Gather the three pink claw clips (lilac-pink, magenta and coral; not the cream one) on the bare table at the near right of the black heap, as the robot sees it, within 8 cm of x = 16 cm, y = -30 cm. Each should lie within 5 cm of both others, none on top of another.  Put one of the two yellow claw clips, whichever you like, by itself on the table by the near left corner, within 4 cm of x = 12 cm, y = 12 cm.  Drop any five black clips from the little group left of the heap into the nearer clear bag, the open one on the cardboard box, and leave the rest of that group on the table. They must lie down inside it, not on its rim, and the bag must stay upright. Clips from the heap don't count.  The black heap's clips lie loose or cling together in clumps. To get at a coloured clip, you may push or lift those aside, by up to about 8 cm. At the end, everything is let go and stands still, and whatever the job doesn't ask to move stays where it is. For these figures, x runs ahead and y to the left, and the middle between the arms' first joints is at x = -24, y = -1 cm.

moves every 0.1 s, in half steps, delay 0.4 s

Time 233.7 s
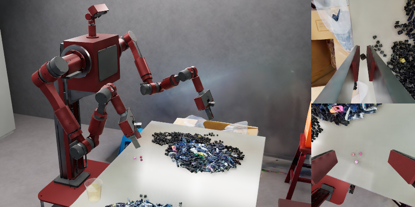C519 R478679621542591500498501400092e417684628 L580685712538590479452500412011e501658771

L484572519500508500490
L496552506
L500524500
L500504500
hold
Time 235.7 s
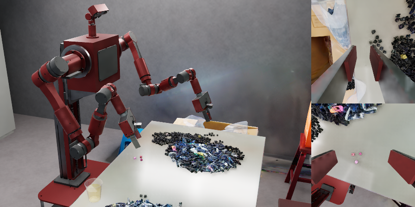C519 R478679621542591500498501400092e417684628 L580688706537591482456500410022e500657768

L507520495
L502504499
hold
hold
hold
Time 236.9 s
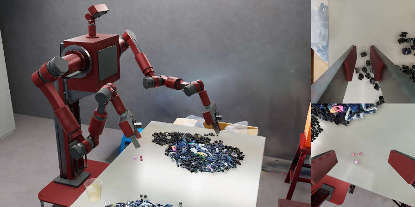C519 R478679621542591500498501400092e417684628 L590700694539591485464500407022e506643761

L500510500
L500508500
L500504500500500500485
L500502500500500500485
hold
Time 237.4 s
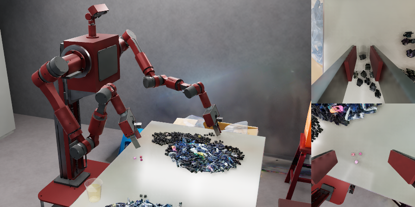C519 R478679621542591500498501400092e417684628 L591703693540591485464500407022e507642760

hold
hold
hold
L500482500
L500460500
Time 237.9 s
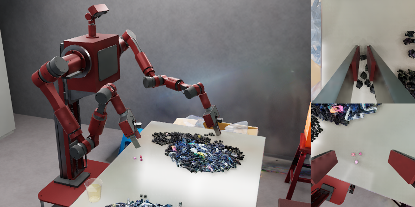C519 R478679621542591500498501400092e417684628 L591703693540591485464500407012e507642761

L490434514499504498490
L482414530499510498490
L456442566500516500504
L438470596501520502500
L429496606501520502490
L431502607500520500490
L429512608501520502504
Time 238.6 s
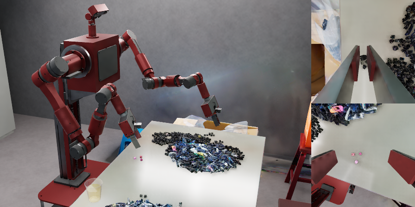C519 R478679621542591500498501400092e417684628 L588688698540590482459500409012e505647763

L431516605501522502500
L451552574500518500490
L469588548500512500490
L483576523501506502504
L494554507
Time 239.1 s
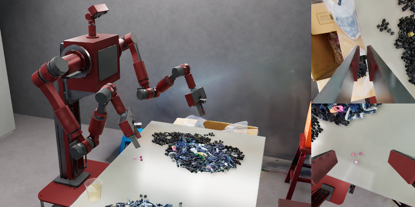C519 R478679621542591500498501400092e417684628 L569686727535590475441500419012e494669779

L500524500500500500490
L501506502
L500502500500500500504
hold
L500500500500500500490
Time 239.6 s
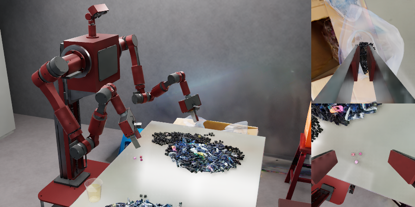C519 R478679621542591500498501400092e417684628 L563701736532590472435500424012e486680791

hold
L500500500500500500514
L500498500500500500508
L500476500
L499456498
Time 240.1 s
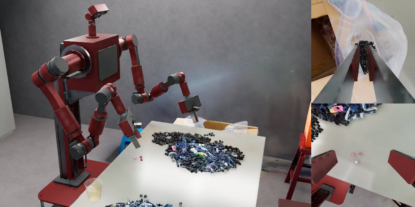C519 R478679621542591500498501400092e417684628 L563702736532591473435500424011e486680791

L505436468499482496500
L507426440498464494500
L510448408497454493500
L513474388497448493500
L511488381497450493500
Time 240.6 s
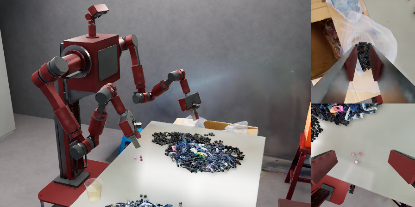C519 R478679621542591500498501400092e417684628 L563696735533591474438500422020e487677787

L511494382498450490500
L516520400499460492500
L520544418498470494500
L518548457499484498500
L513542489
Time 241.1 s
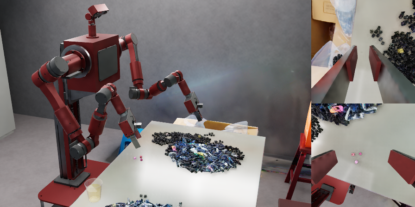C519 R478679621542591500498501400092e417684628 L566688708547588491481500402020e484665764

L506522500
L500504500
hold
hold
L504506499
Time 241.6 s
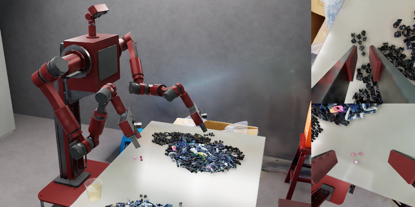C519 R478679621542591500498501400092e417684628 L571698694552586500499500400020e486654754

L507514497
L506508498
L504508499
L503514497
L502514499
L502512499
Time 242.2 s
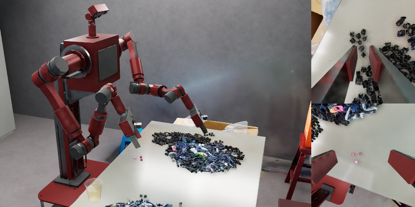C519 R478679621542591500498501400092e417684628 L572699694552586500499500400020e486654754

L500512500
L500508500
L500504500500500500487
L500502500500500500487
hold
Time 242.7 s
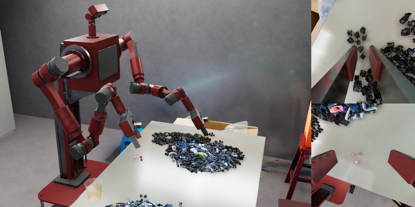C519 R478679621542591500498501400092e417684628 L572702693552585500499500400020e487654754

hold
hold
hold
L500484500
L500468500
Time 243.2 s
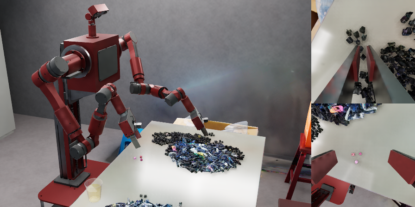C519 R478679621542591500498501400092e417684628 L573703693552585499499500400010e487654755

L497442510501510502490
L494422519501520502490
L488438558501532504504
L477460592503542507500
L472486607501542508490
L473498611500542506490
L475516610503542507504
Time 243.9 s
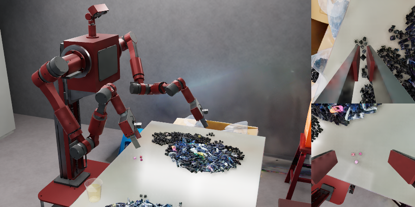C519 R478679621542591500498501400092e417684628 L572689697551586494487501401010e487656757

L476526607503544507500
L484554570502534506490
L492580535501522504490
L496566517501512502504
L498546507
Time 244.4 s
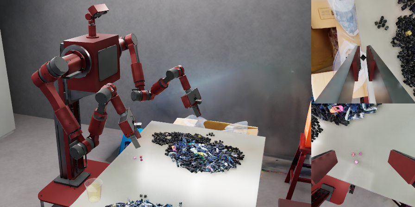C519 R478679621542591500498501400092e417684628 L564687726538589477447501415010e486672775

L498522501500500500490
L498504501
L500500500500500500504
hold
L500498500500500500514
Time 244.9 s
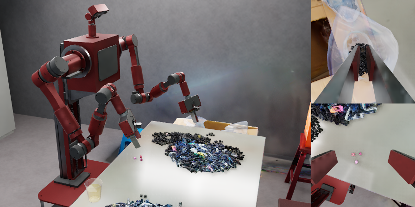C519 R478679621542591500498501400092e417684628 L563702733533590472435500424010e484679788

L500498500500500500511
L500480500
L500462500
L506444481499484498500
L509432462499470496500
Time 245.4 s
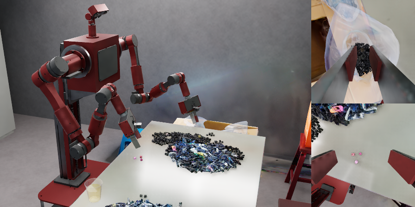C519 R478679621542591500498501400092e417684628 L563702733533590472435500424022e484679787

L515446437498462494500
L518466418497454493500
L520482411499454492500
L519490409500454494500
L520496411498454494500
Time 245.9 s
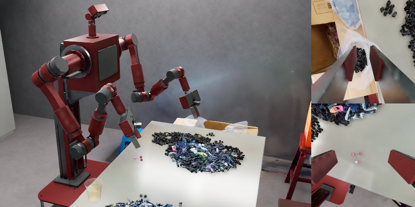C519 R478679621542591500498501400092e417684628 L564690728538590477448500414022e486673778

L522502411497456493500
L525524429500466494500
L525544446500476496500
L520544473499488498500
L513534495
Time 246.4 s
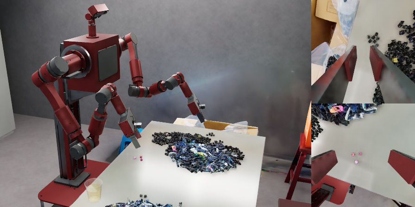C519 R478679621542591500498501400092e417684628 L569688704549587497493500400022e484659758

L506518500
L500504500
hold
hold
L504506499
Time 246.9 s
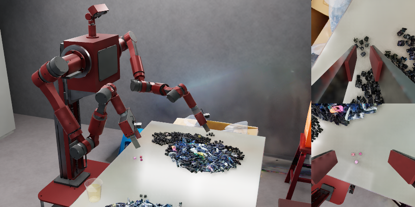C519 R478679621542591500498501400092e417684628 L574697695552586504508500400022e488650752

L506514498
L504510499
L502510499
L503514497
L502514499
L500512500
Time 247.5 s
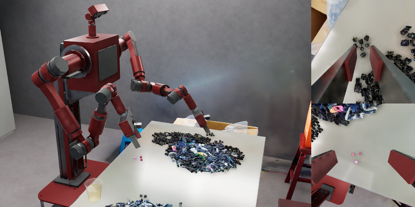C519 R478679621542591500498501400092e417684628 L575700695552586504508500400022e488650752

L500510500
L500508500
L500506500500500500485
L500502500500500500485
hold
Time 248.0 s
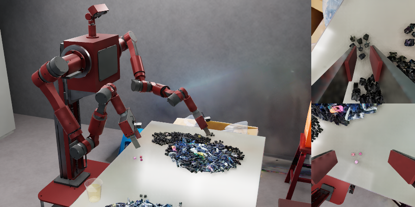C519 R478679621542591500498501400092e417684628 L576702694552585504508500400022e489650752

hold
hold
hold
L500484500
L500464500
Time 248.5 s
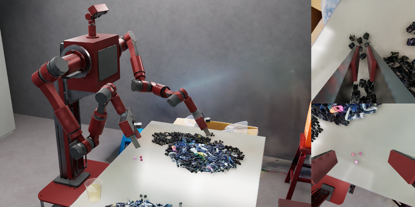C519 R478679621542591500498501400092e417684628 L576703694552585504508500400012e489650753

L498440511501512502490
L493420522501524504490
L484440559501536504490
L476464590500546506490
L471490605501546508490
L472498607503546507490
L472514607503546507490
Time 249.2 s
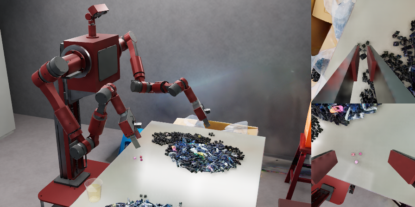C519 R478679621542591500498501400092e417684628 L575689699551586497494501400012e488653755

L473522604500548506490
L483554573502538506490
L491582540501526504490
L494568519501514502490
L498546507
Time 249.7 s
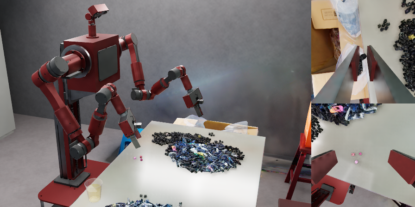C519 R478679621542591500498501400092e417684628 L567687726539589478449501414012e486670773

L500522500
L498506501
hold
hold
hold
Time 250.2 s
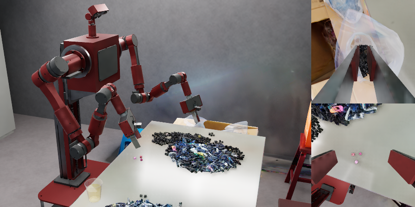C519 R478679621542591500498501400092e417684628 L565702734533590473435501424012e484678786

L500498500500500500514
L500498500500500500510
L500482500
L500464500
L499442479500496500500
L497428458500492500500
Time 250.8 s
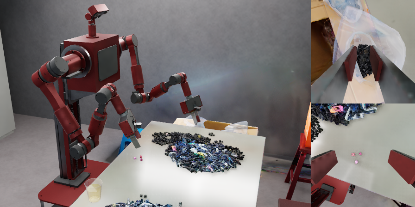C519 R478679621542591500498501400092e417684628 L565702734533590473435501424023e484678785

L493444426500488500500
L490466399500484500500
L486482390499484498500
L486494388500484500500
L488498387500484500500
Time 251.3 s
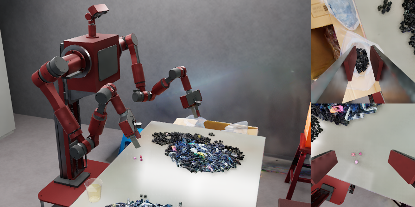C519 R478679621542591500498501400092e417684628 L564690728533591474439500421023e487673778

L488498387499484498500
L492516405500490500500
L499532423500494500500
L505536457
L508534486
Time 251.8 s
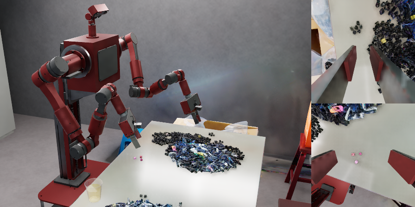C519 R478679621542591500498501400092e417684628 L561688698537591480453500412023e485661760

L506518498
hold
hold
hold
L503506497
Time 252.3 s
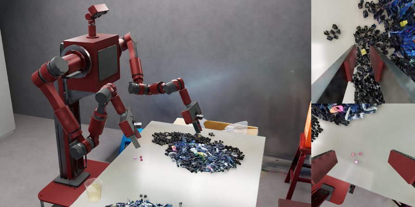C519 R478679621542591500498501400092e417684628 L561695684538591482457500410023e485655754

L508512493
L506508493
L503508497
L503514497
L504514499
L502514499
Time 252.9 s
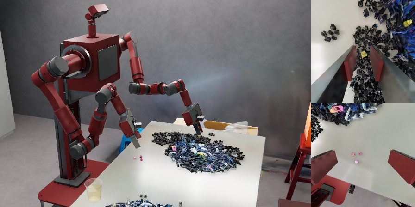C519 R478679621542591500498501400092e417684628 L562697684538591482457500410023e485654754

L500510500
L500508500
L500506500500500500485
L500502500500500500485
L500500500500500500495
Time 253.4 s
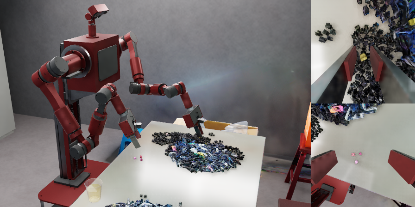C519 R478679621542591500498501400092e417684628 L563700683539590482457500410023e486654754

L500500500500500500495
L500492500500500500495
L500484500
L500482500
L500482500
L500482500
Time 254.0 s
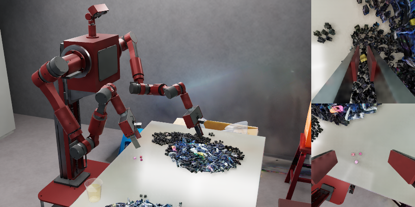C519 R478679621542591500498501400092e417684628 L563701683539590482457500410013e486654754

L500482500
L500490500
hold
hold
hold
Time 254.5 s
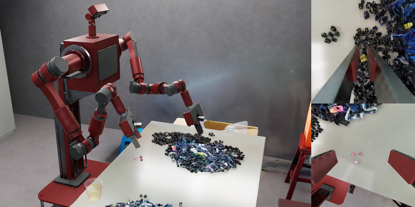C519 R478679621542591500498501400092e417684628 L563697683539591482457500410013e486653754

hold
L498482501
L496464501
L475458520500506500490
L453458539500512500490
L428478559500512500490
L413492571500514500490
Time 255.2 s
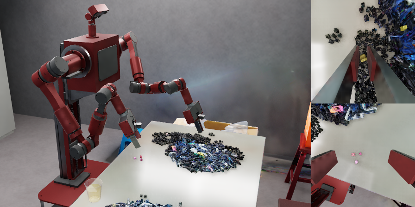C519 R478679621542591500498501400092e417684628 L563693684539591482457500410013e485654754

L407502576501516502490
L409506575501516502490
L409506575499514503490
L407506578501514502490
L409506577500516500490
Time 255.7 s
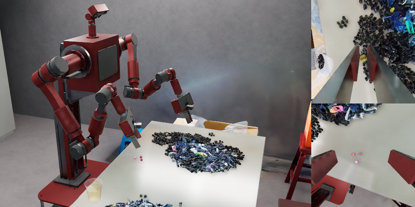C519 R478679621542591500498501400092e417684628 L546685697536590477447500416012e475664758

L409504575500516500490
L416528568500514500490
L425552562500514500490
L453568539501508502490
L480578516
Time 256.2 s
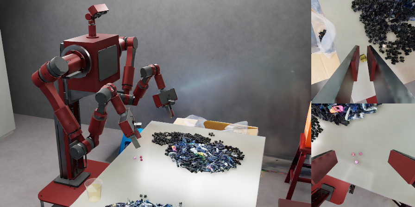C519 R478679621542591500498501400092e417684628 L521685718532590472434500425012e460679771

L492560507e455514534
L497540503e465506515
L498520501500500500514
L498506501500500500510
hold
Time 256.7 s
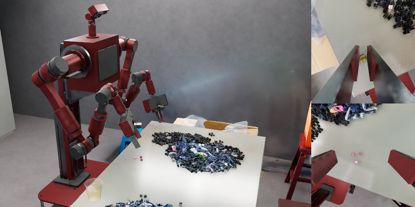C519 R478679621542591500498501400092e417684628 L509699728530590469429500430012e447688788

hold
hold
hold
L500482500
L500462500
